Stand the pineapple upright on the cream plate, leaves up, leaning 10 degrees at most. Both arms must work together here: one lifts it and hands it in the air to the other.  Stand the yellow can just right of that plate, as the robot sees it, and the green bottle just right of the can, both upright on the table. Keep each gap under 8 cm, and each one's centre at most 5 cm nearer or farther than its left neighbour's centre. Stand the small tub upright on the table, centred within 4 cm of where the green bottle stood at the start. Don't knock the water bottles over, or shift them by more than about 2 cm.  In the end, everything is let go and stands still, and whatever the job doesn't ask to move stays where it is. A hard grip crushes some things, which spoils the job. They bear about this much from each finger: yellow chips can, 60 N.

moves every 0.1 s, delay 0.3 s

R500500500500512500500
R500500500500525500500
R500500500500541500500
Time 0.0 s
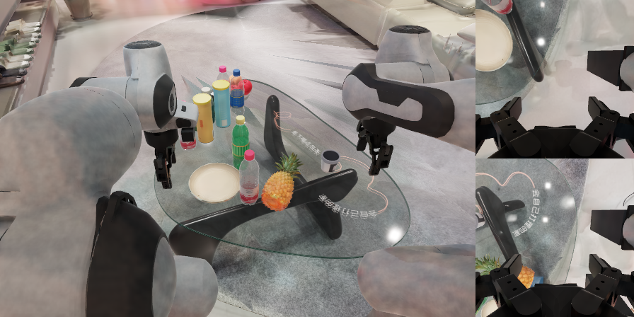C542 R577644402500600500506500400085e582560283 L454648396500600497503497400085e458559280

R500500500501551500500
R500500500501557500500
R500500500501559500500
R497505506500546501500
R493510512500533502500
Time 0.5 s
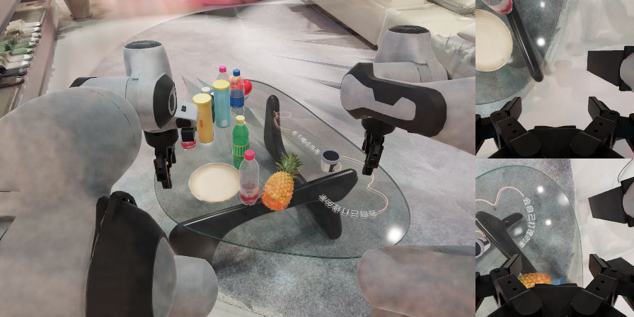C542 R577644402501600500467501406085e579560283 L454648396500600497503497400085e458559280

R487518521500526504500
R483527530499524506500
R486527526497518505500
R485531529496518505500
R483532533495520506500
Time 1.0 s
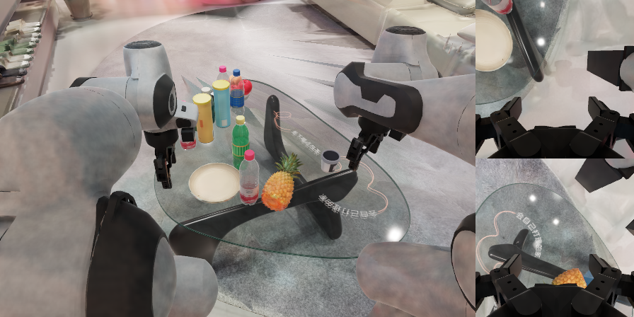C542 R575645405500600503425502434085e572560285 L454648396500600497503497400085e458559280

R484527532496518506500
R482529535496519506500
R480531537497521507500
R482528533497519506500
R481530534497520506500
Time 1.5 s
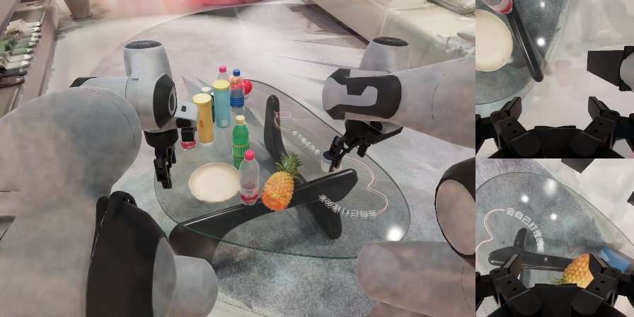C542 R570654414495600503412497452085e572555298 L454648396500600497503497400085e458559280

R480531536496521506500
R482528533497519506500
R480530535497519507500
R479532537497521507500
R482529533497519507500
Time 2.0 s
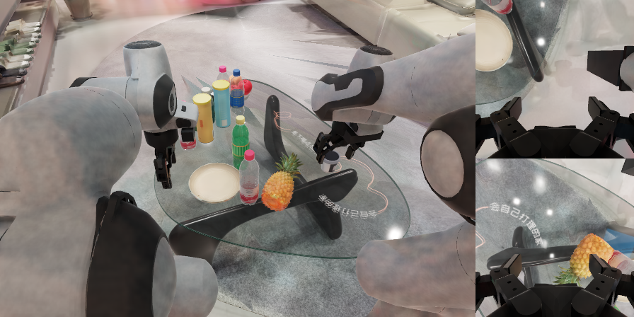C542 R564662424491600504404492474085e573553312 L454648396500600497503497400085e458559280

R480531535497520507500
R479532536497521508500
R481529533497519507500
R480531534497519507500
R479532536497520507500
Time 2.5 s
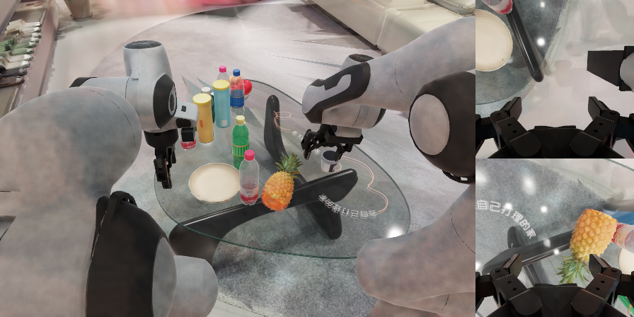C542 R558671435486599506401486497085e575553328 L454648396500600497503497400085e458559280

R481530533497518507500
R481529531497517506500
R483527528498515505500
R484524525498514504500
R485521521498511504500
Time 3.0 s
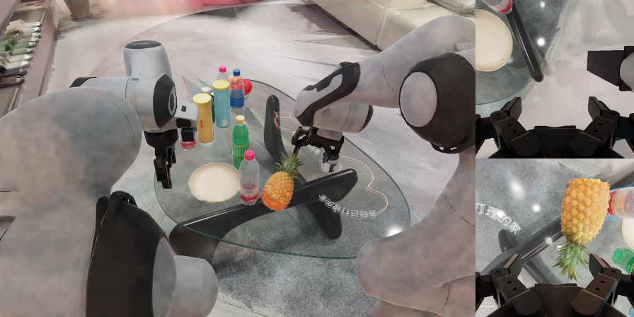C542 R552679445482598509404480520085e578555342 L454648396500600497503497400085e458559280

R488517517498508503500
R490515515499507502500
R492514513499506502500
R493514512499506501500
R493514512499506501500
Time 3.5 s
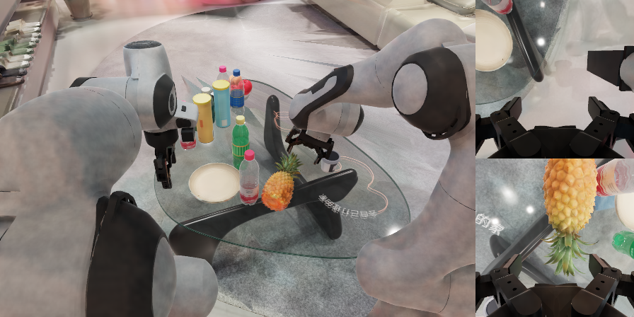C542 R548685452478597511409476534085e579558351 L454648396500600497503497400085e458559280

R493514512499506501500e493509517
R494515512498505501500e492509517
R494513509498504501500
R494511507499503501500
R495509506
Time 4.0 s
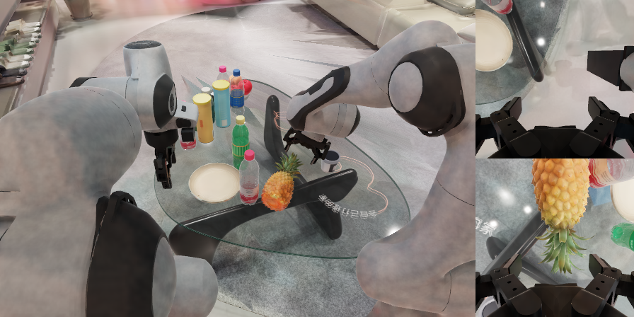C542 R547687455478597512412475540085e579560354 L454648396500600497503497400085e458559280

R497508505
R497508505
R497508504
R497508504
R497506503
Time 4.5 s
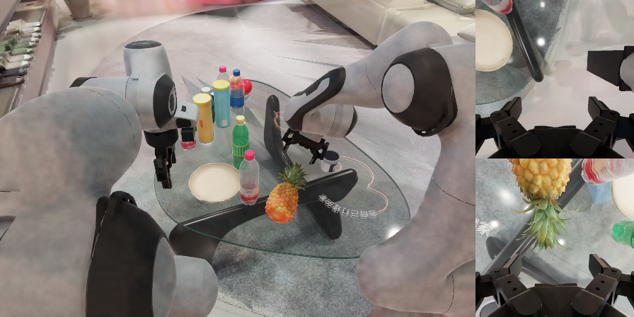C542 R546688456478597512412475541085e578561356 L454648396500600497503497400085e458559280

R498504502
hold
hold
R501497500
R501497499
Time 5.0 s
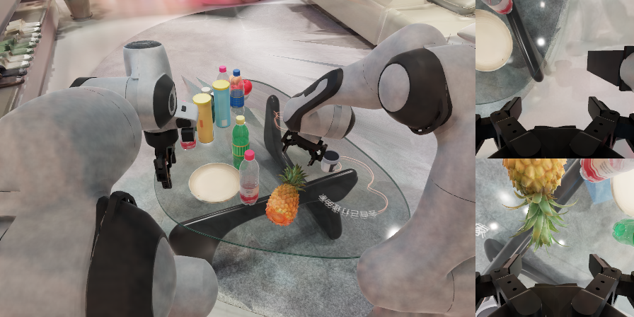C542 R545691457478597512413475543085e578562358 L454648396500600497503497400085e458559280

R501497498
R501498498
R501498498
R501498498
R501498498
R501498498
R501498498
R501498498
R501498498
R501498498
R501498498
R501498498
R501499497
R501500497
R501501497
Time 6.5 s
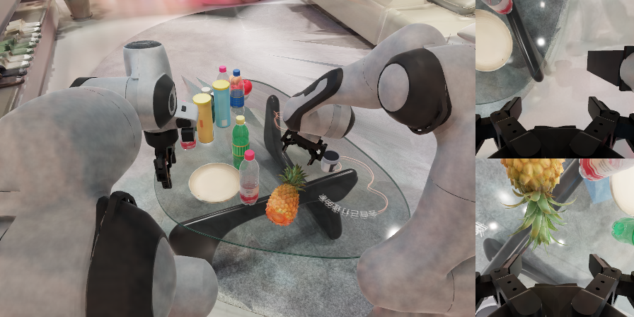C542 R545690457477597512413474543085e578562358 L454648396500600497503497400085e458559280

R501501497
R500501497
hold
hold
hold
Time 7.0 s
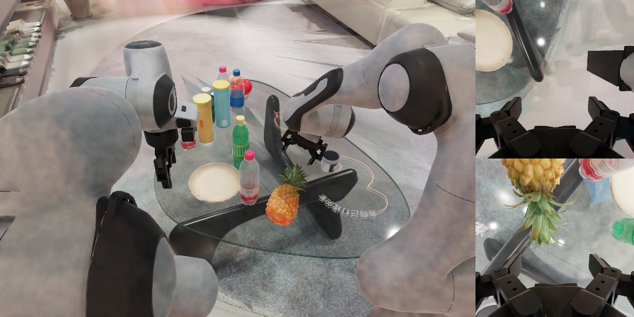C542 R545690457478597512413474543085e578562358 L454648396500600497503497400085e458559280

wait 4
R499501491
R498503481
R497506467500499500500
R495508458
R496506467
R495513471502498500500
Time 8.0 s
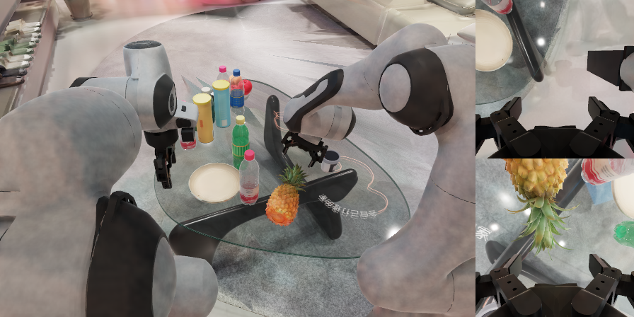C542 R545691455478597511413475543085e577561357 L454648396500600497503497400085e458559280

R494520476503498500500
R492532486503498500500
R489542494503498500500
R490536502502498500500e489515529
R488540508e488520537
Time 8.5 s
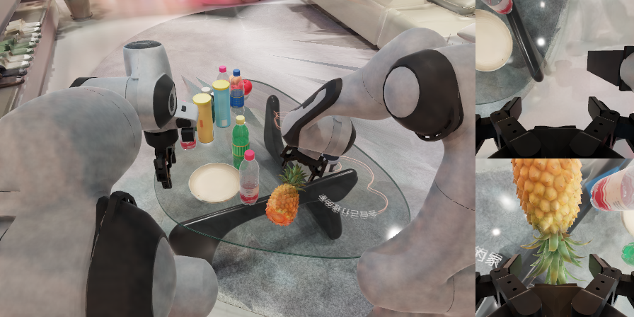C542 R543694442477597509413475543085e576559352 L454648396500600497503497400085e458559280

R488543513
R489539516
R490536518
R493528518
R495520517
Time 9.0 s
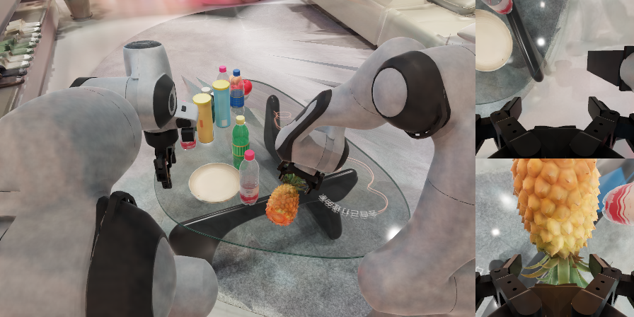C542 R541704437477597510413475543085e574561356 L454648396500600497503497400085e458559280

R495514516502499500460
R496510515502499500460
R496509514503499500460
R496510513502499500460
R496511511502499500460
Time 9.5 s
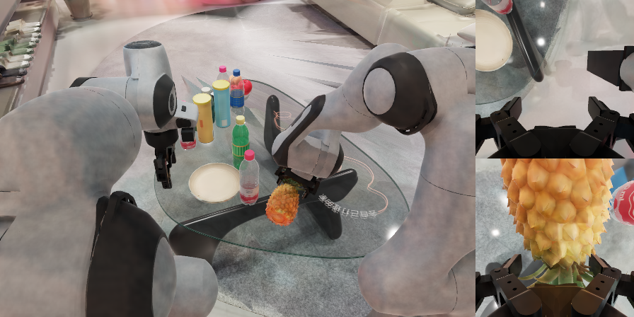C542 R540711438477597509413476543077e573565363 L454648396500600497503497400085e458559280

R497510508501499500460
R498508505500499500468
R500503502500500500483
R500499501500500500495
R501495500
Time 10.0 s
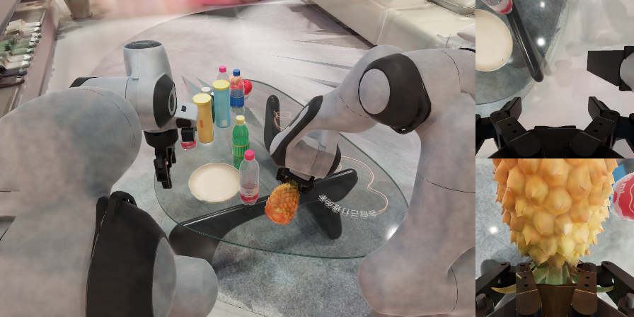C542 R539712441477597511412475541017e572567365 L454648396500600497503497400085e458559280

R500494498
R500495498
R501495497
R501495497
R501495497
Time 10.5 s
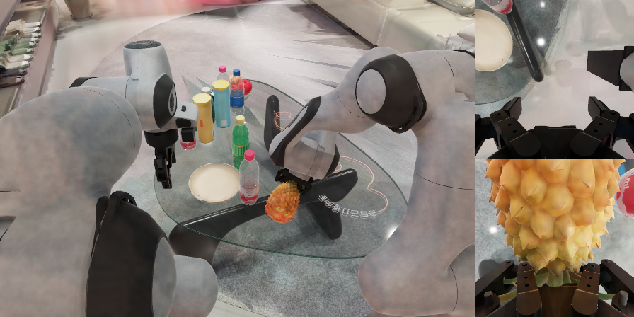C542 R539714442477597511412475541000e572568367 L454648396500600497503497400085e458559280

R501495497
R501490497
R501485496
R501476495500498500500
R501469494500497500500
R502465493502492499500
R502464493503487498500e499481467
R502470492505481497500e500484471
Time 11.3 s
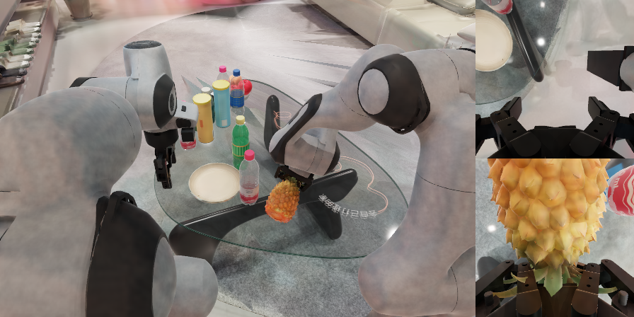C542 R538710443477596512412474540000e572566364 L454648396500600497503497400085e458559280

R502476493506477496500
R500482493507475496500
R501486493507474496500
R501487494507474496500
R500486494507474496500
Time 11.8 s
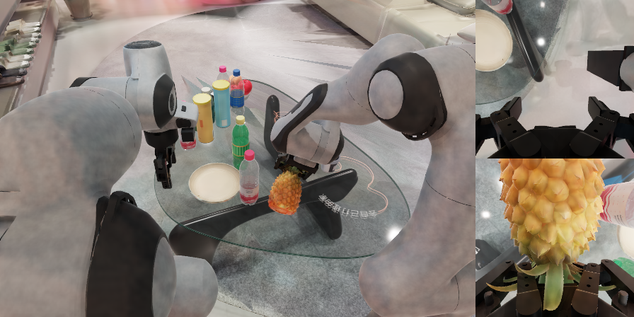C542 R537698444476596515406473521000e572561355 L454648396500600497503497400085e458559280

R500485495507473496500
R501484495508473496500
R502484495508473496500
R502484495508474497500
R501484495507474498500
